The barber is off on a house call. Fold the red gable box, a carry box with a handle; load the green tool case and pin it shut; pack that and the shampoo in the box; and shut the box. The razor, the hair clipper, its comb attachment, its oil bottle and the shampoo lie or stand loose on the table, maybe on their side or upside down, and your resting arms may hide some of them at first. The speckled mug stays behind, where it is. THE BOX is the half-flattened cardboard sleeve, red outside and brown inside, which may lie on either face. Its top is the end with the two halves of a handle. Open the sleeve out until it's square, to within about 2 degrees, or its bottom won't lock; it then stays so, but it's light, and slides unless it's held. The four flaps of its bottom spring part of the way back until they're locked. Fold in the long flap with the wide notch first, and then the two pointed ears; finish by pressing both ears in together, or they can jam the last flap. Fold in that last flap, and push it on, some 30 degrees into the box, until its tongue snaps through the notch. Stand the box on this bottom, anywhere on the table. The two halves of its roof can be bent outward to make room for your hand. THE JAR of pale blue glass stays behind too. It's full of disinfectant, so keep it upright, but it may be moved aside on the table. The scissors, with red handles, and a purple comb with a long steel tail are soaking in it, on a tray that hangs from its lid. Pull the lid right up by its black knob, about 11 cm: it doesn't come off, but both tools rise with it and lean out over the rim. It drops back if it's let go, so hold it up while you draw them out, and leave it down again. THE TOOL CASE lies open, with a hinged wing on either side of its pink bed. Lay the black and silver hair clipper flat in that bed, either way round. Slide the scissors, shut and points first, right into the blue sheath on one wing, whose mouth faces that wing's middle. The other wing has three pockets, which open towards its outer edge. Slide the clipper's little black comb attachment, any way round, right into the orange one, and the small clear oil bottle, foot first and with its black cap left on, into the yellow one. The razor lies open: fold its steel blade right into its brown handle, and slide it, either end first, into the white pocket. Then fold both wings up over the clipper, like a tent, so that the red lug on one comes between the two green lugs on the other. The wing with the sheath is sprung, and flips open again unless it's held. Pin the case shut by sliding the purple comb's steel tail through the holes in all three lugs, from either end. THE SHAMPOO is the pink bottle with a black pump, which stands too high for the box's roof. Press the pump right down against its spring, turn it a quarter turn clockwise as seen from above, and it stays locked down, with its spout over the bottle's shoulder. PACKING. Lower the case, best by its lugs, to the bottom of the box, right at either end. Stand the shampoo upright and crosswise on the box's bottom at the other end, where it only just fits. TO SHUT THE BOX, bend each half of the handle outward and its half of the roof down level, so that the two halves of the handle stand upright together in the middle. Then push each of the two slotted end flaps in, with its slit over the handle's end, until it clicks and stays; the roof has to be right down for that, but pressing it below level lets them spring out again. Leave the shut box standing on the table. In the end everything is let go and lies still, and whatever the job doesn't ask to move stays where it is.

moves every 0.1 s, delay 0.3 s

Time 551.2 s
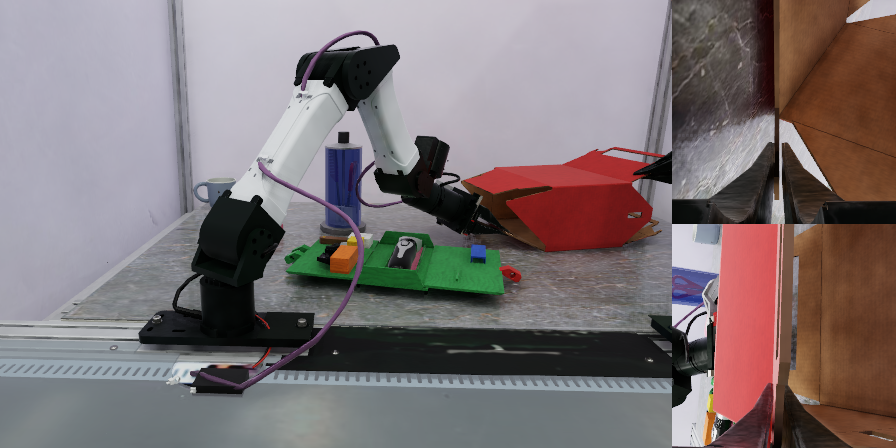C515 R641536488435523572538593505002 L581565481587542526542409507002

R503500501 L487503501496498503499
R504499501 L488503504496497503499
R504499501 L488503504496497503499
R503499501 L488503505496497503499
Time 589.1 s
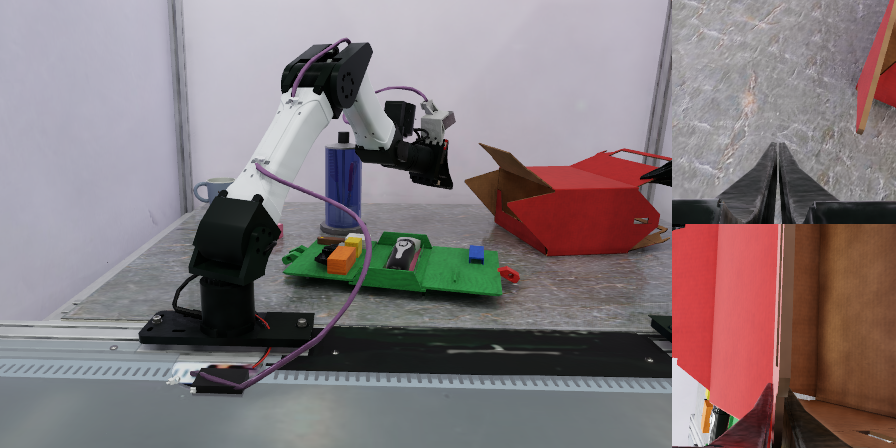C515 R640537481434522572538592506002 L565548528581521555556502417000

L528513497497501501500
L519511498497500501500
L510508498497499500500
L503506492498499499500
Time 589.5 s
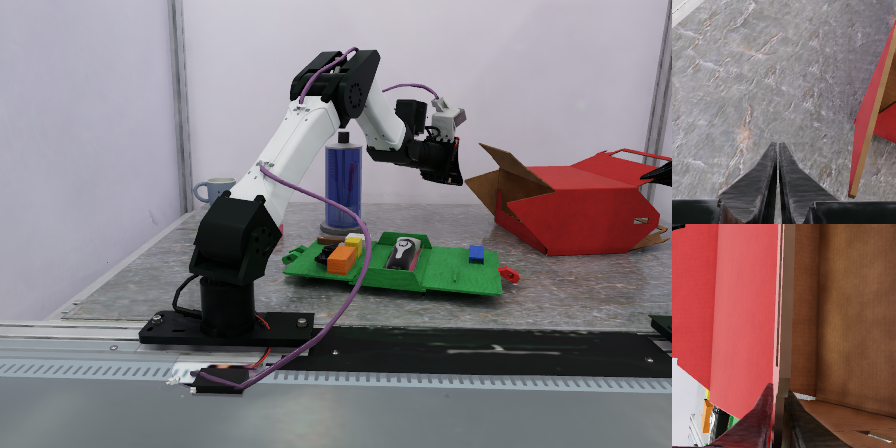C515 R640537481434522572538592506002 L573548529581521555555503417000

L500504486499499498500
L502504481500500496500
L504500476501500495500
L509484477504501493500
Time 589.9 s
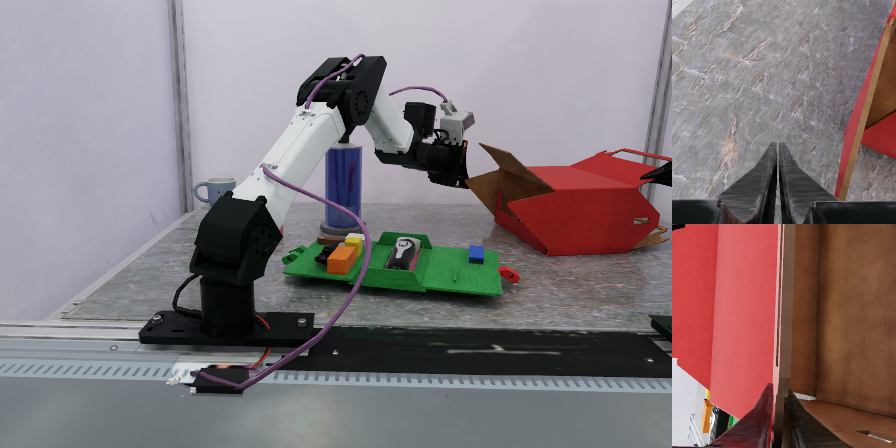C515 R640537481434522572538592506002 L575550529581521555556503417000

L513471479507501491500
L516462481508501490500
L516459483509500489500
L518461484509500489500
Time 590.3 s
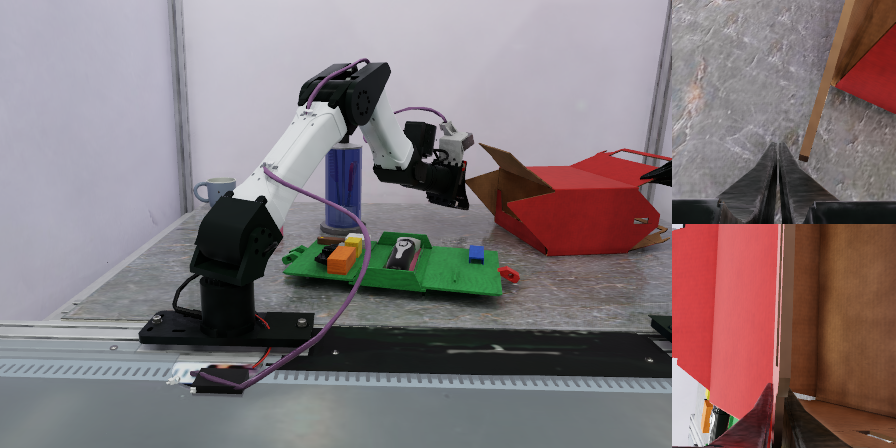C515 R640537481434522572538592506002 L574561523580525554556500417000

L520465483508499489500
L522469483507499490500
L522472483505499491500
L521475485504500493500
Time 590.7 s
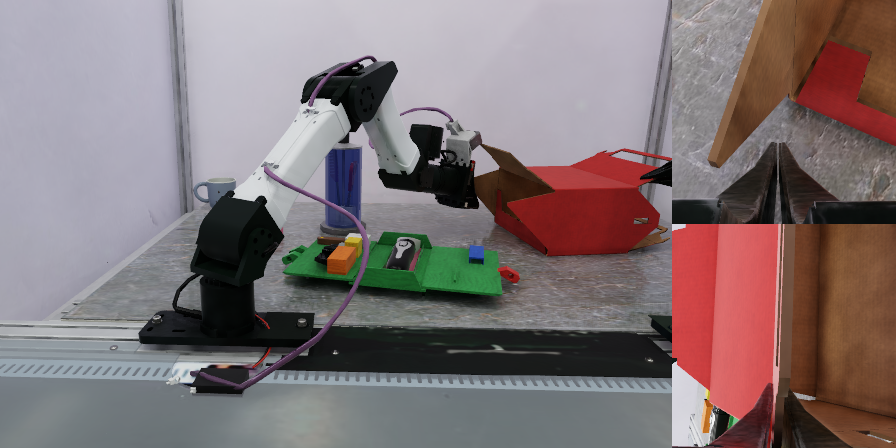C515 R640537481434522572538592506002 L579558518582518554555502417000

L518479488503499494500
L515482492502499495500
L511483495501499496500
L513485495501500497500
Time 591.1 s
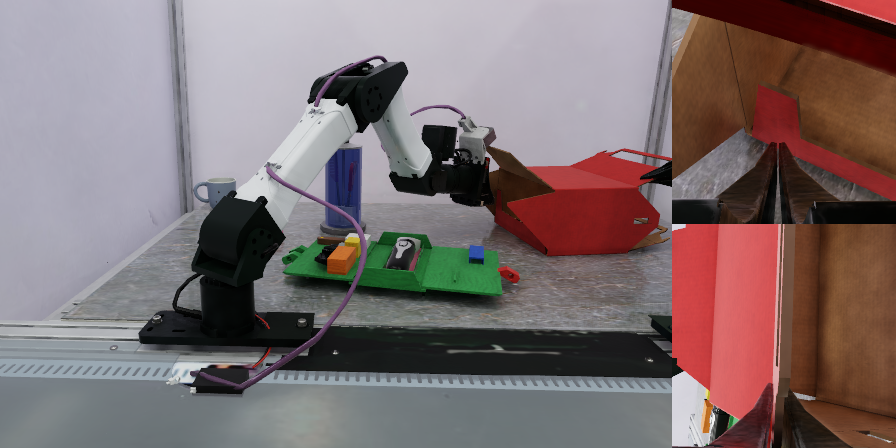C515 R640537481434522572538592506002 L585555514583512555555502416000

L515486494501501497500
L516488495
L515493496
L514497496
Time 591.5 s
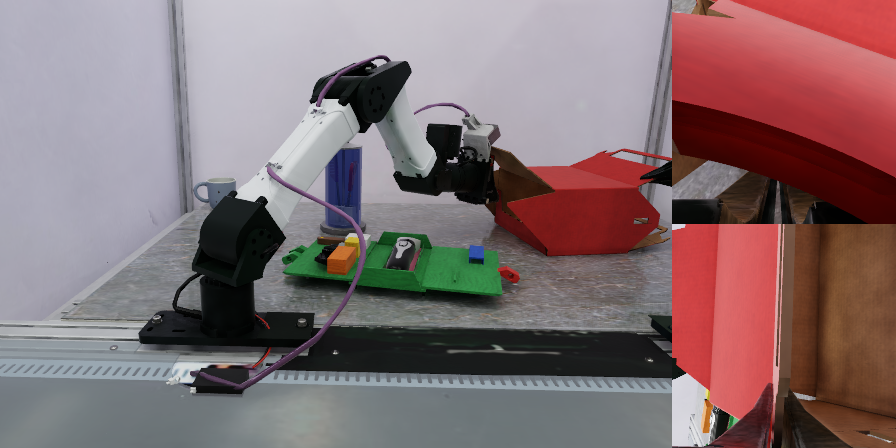C515 R640537481434522572538592506002 L587552514582510556556502417000

L512498496
L510500495
L509501494
L508501494
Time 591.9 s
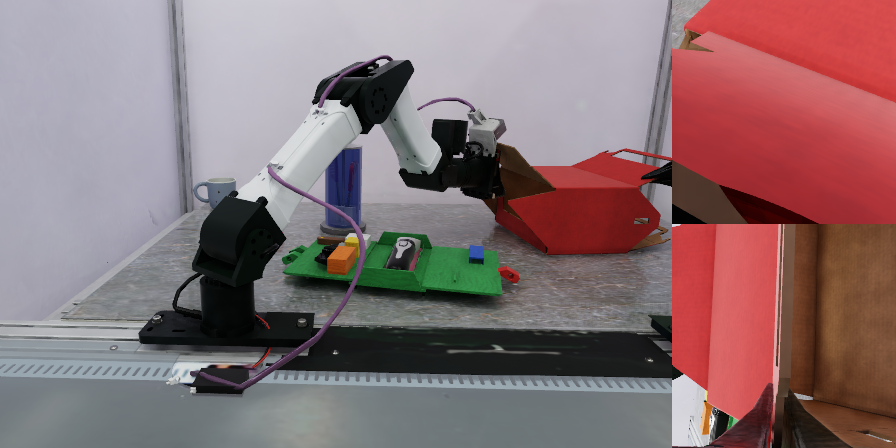C515 R641537481435522572538592506002 L590550514582509556556503417000

L508501494
L508501493
L508501494
L507502494
L506502494
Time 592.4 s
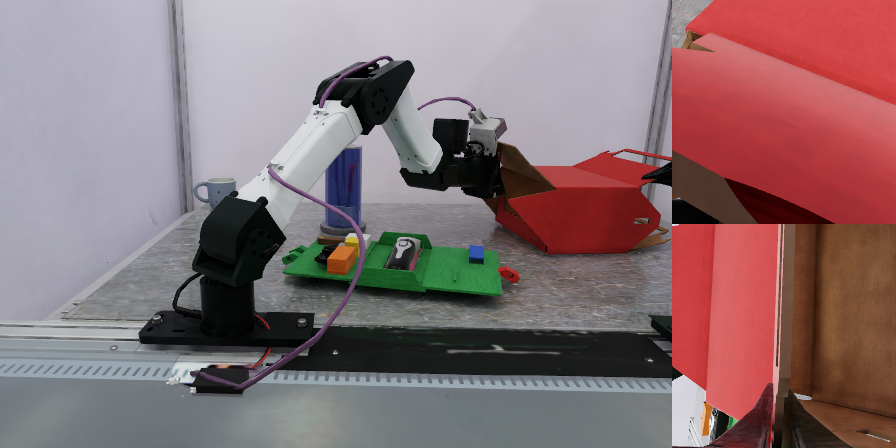C515 R641537481435523573538592505002 L590550515582509557557502418000

L504503495
L502504496
L500505498
L499505499
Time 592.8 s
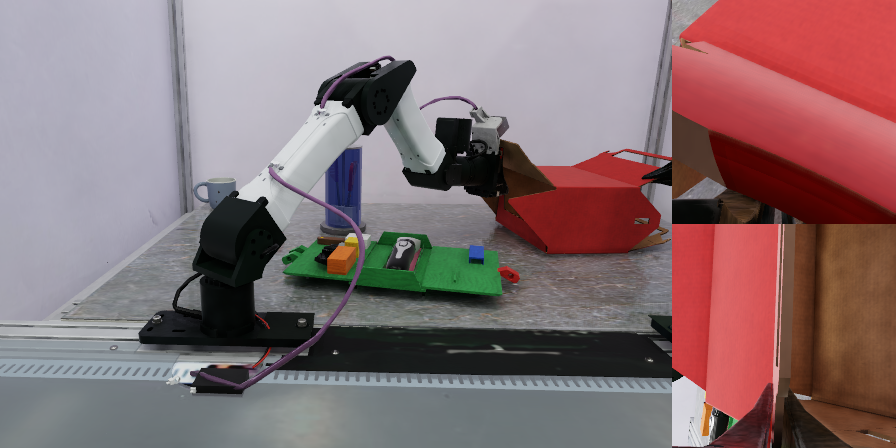C515 R641537481435523573538592505002 L591549514582508557557500418000

L499505499
L499505499
L499505499
L499505499
L499505499
L499505499
L499505499
L498505500
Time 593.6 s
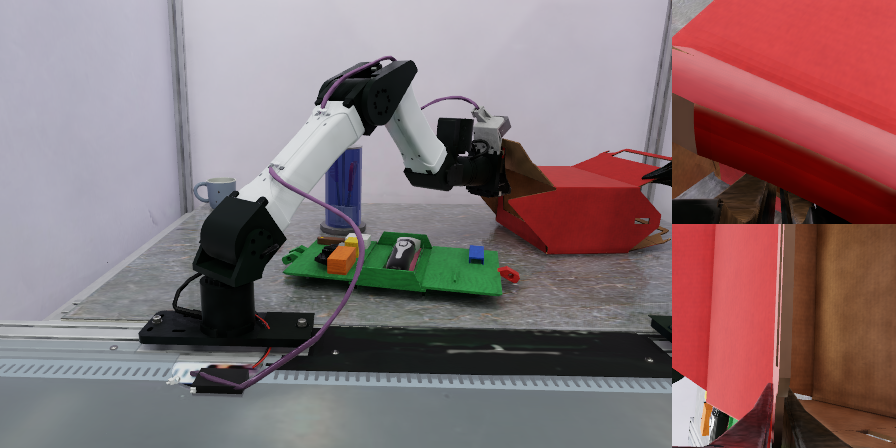C515 R641537481435523573538592505002 L592549513582507556556501417000

L498505500
L498505500
L498505500
L499504500
L498504500
L499504500
L499504500
L486503491
L474502482
L474499482
L473483482497499496500
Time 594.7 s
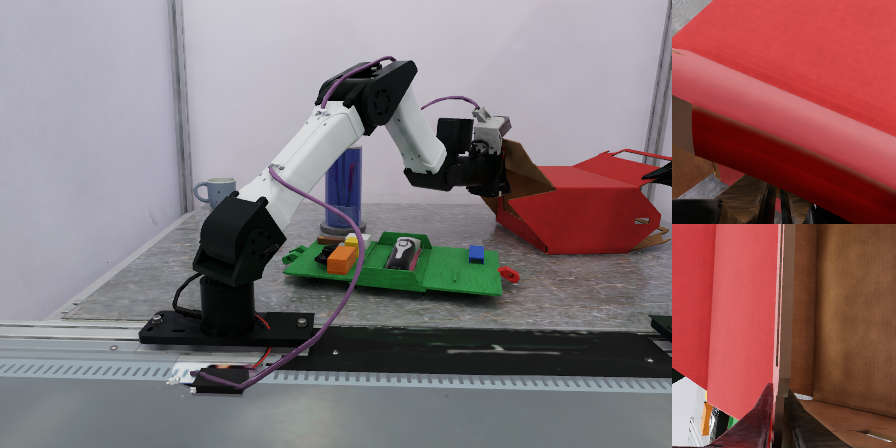C515 R641537481435522572538592505002 L592550513583508556556501417000

L476461483498499490500
L482450488500499488500
L481435500498495482500
L490426512502494481500
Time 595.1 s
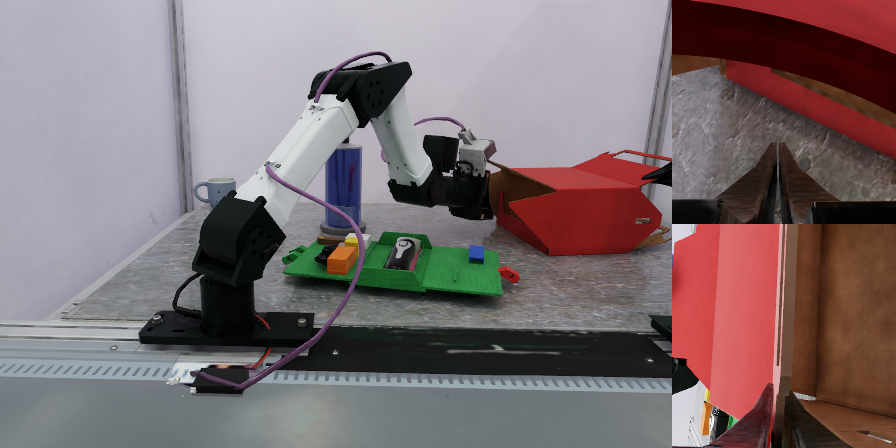C515 R641537481435523573538592505003 L580565505581522554556497417000

L483430513497492478500
L476434514493490477500
L470439513488489476500
L470439514486488475500
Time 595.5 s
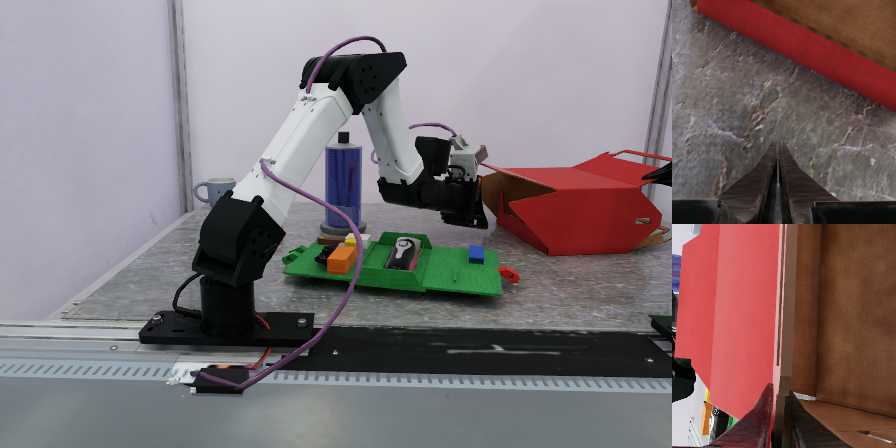C515 R641537481435523573538592505003 L577563500582523553556488418000

L474437515486488474500
L480440516485489474500
L484444516484489474500
L487449517483489475500
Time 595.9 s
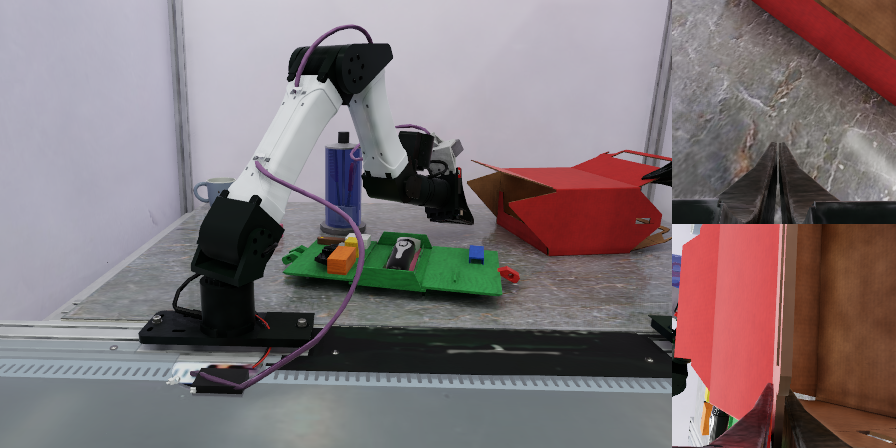C515 R641537481435523573538592505003 L568561501579524556561467428000

L489452518482489476500
L491451520481489477500
L493450523482488477500
L496447527483488476500
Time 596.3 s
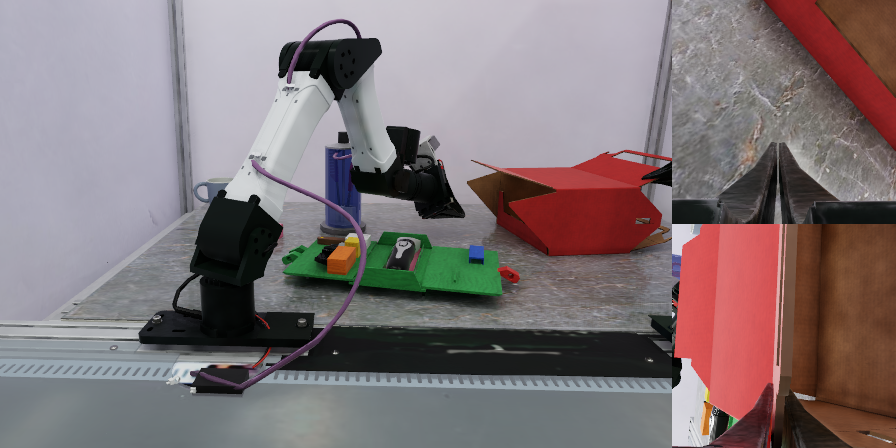C515 R641537481435523573538592505003 L564560502578524558561447441000

L497446529484488476500
L498450529483488476500
L497456529482488477500
L497462530480488478500
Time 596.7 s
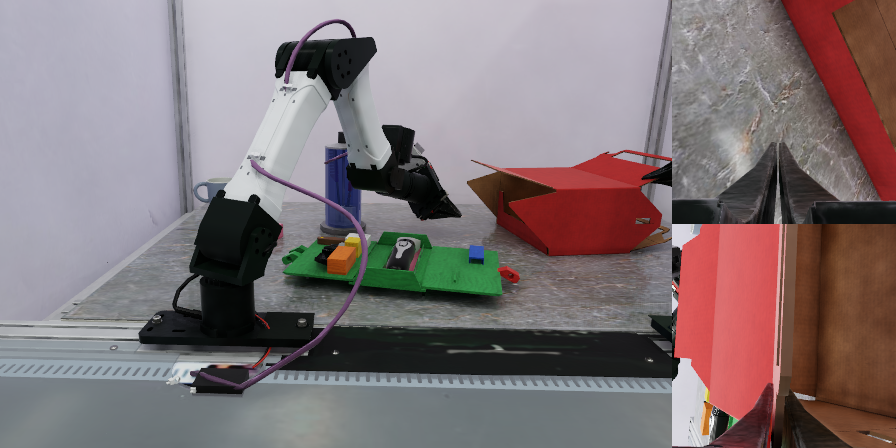C515 R641537481435523573538592505003 L563559504576529558557428461000

L497468530479488479500
L497472532478488480500
L497474532478488480500
L498473532483489482500
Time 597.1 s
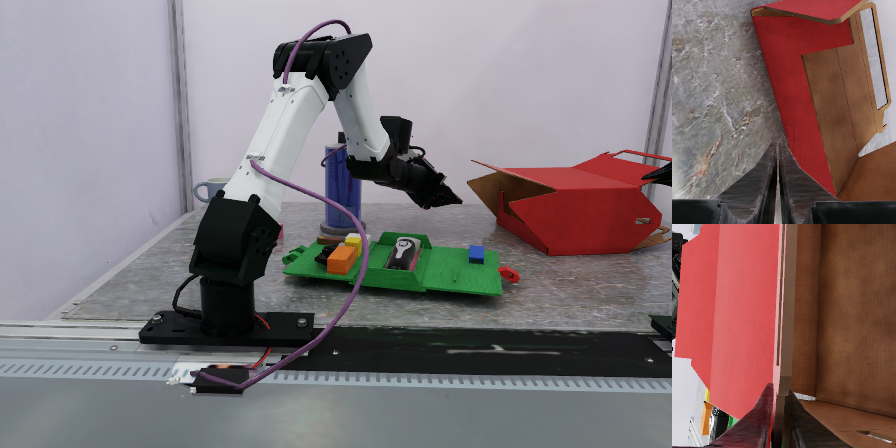C515 R641537481435523573538592505003 L564555509575530559546413484000

L498472531488491484500
L498471528492492487500
L498469527495493489500
L498468526496493490500
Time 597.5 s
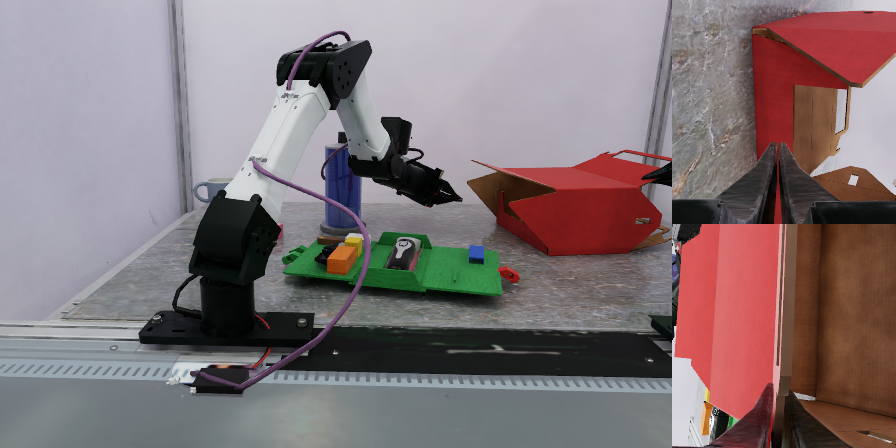C515 R641537481435523573538592505003 L565556514574534557537407507000

L498467527498493490500
L497467527498493490500
L496469525499493491500
L494469522500494492500
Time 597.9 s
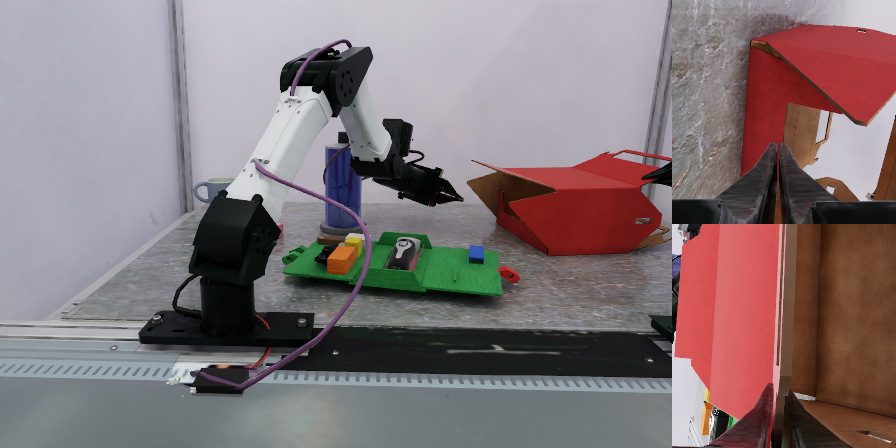C515 R641537481435523573538592505003 L566557516575536556534407515000

L494468520502494493500
L494467519503495494500
L494466519504495494500
L494466519505495494500
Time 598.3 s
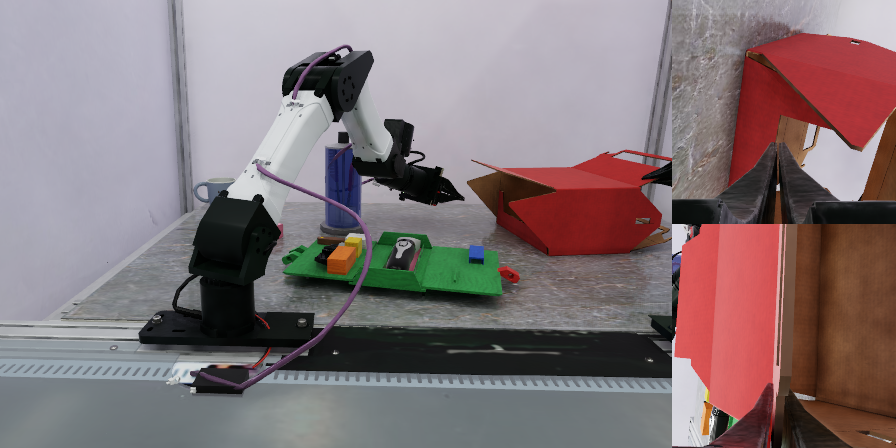C515 R641537481435523573538592505003 L567557518574537556531407520000

L494469517505495494500
L496476511504496496500
L499481506504498497500
L502483503505499498500
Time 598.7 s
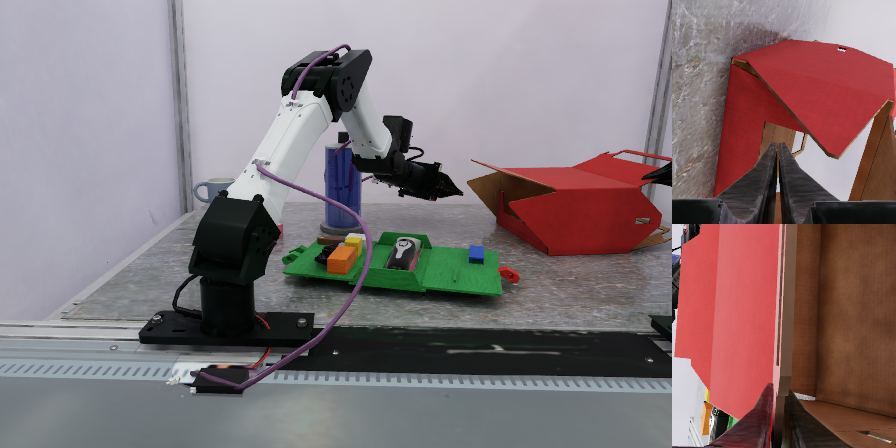C515 R641537481435523573538592505003 L566554521574535557528406521000

L502483503505500498500
L502485502504500499500
L501488501503500499500
L501490500
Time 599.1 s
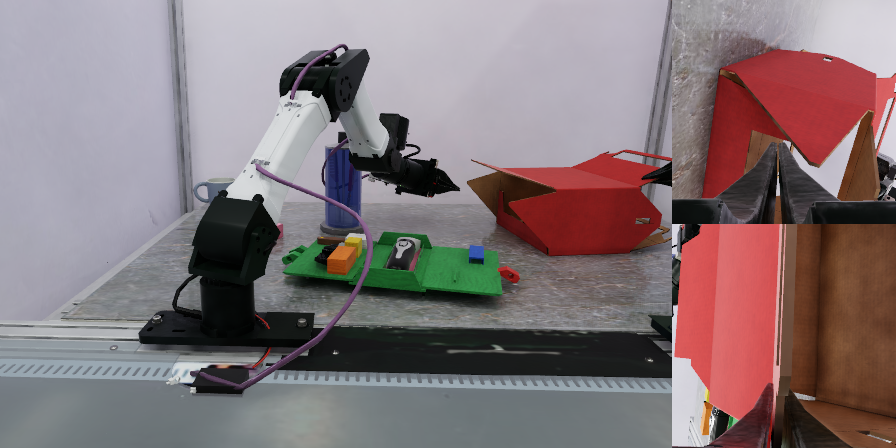C515 R641537481435523573538592505003 L565552523574533559526406521000

L500492500
L500493500
L500496499
hold
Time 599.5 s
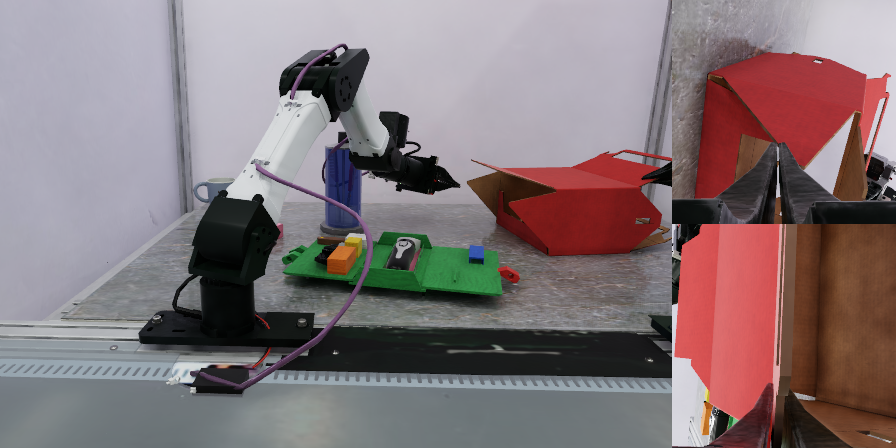C515 R641537481435523573538592505003 L565550523574531560525405519000

L500503499
L499505499
L499504499
L499504499
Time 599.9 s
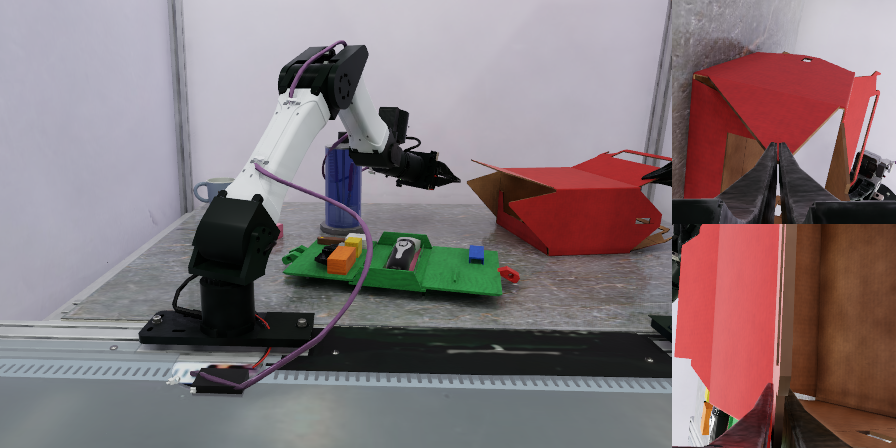C515 R641537481435523573538592505003 L565548523574530560524405518000

L500504499
L500504499
L500504499
L500504499
L500504499
L499504499
L506505501
L513505503
L519506505
L524508507
L527519505497500502500
L526533503493500503500
L519540495491500504500
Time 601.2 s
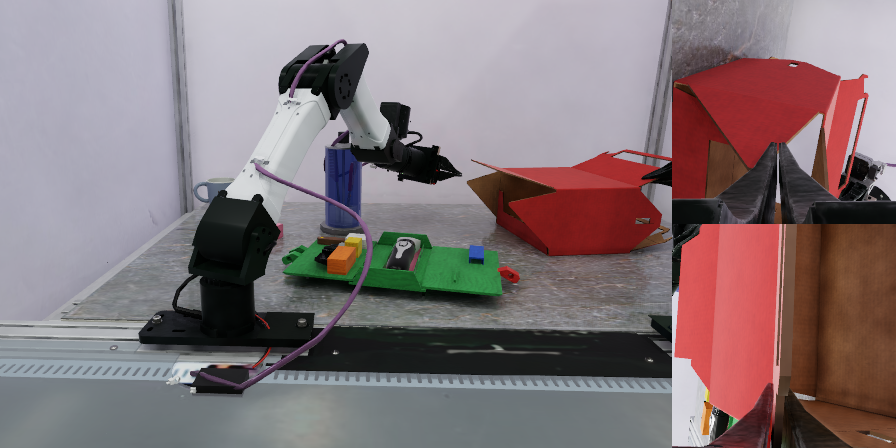C515 R641537481435523572538592505003 L568542526574525562522403513000

L513538489492500503500
L509532484494500500500
L509530481497501498500
L511525479499501495500
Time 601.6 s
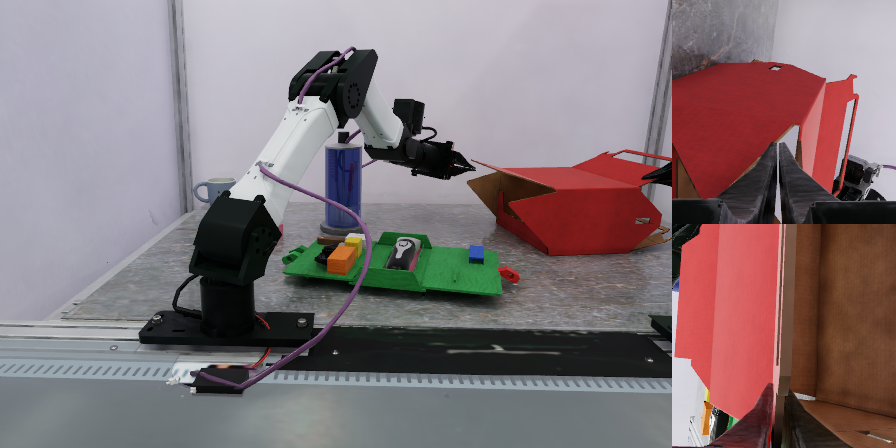C515 R641537481435523572538592505003 L575543526575526561523403513000

L515514480503502493500
L520507480505503490500
L524503480507503489500
L525506481507503488500
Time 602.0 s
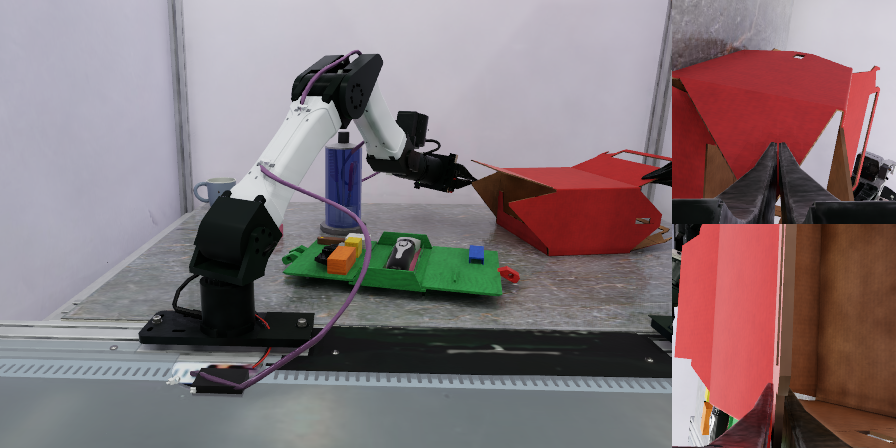C515 R641537481435523572538592505003 L576549521575525561521403514000

L526512481507504488500
L520520485503503491500
L518527488501503493500
L516526492500502495500
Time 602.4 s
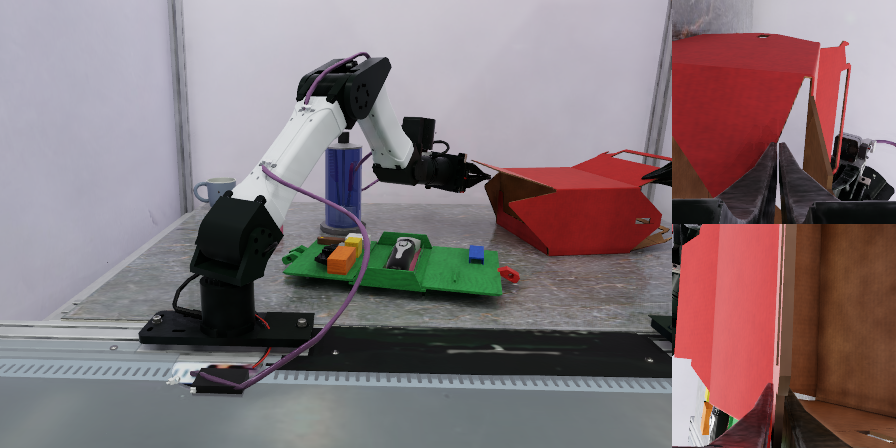C515 R641537481435523572538592505003 L582543517579509561510401503000

L515522494500502495500
L513521496499501497500
L514523496497501499500
L514524497497501500500
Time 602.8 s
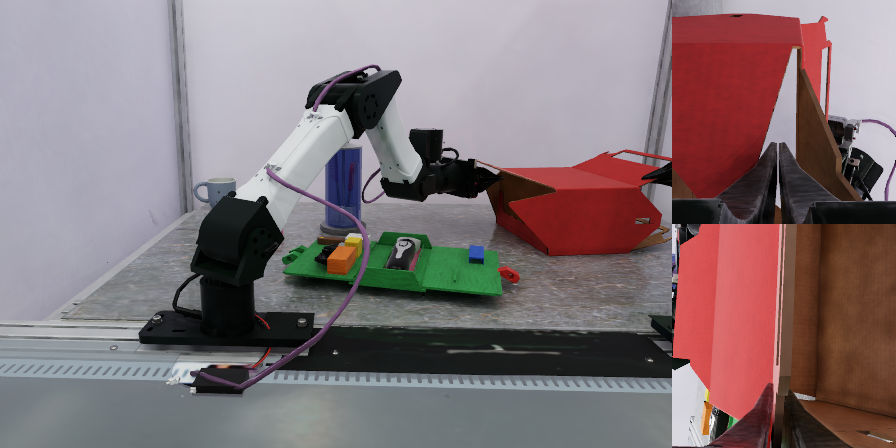C515 R641537481435523572538592505003 L586544514581501559503400498000

L516524498496501501500
L518525497496501501500
L520528495495501502500
L519531494494501503500
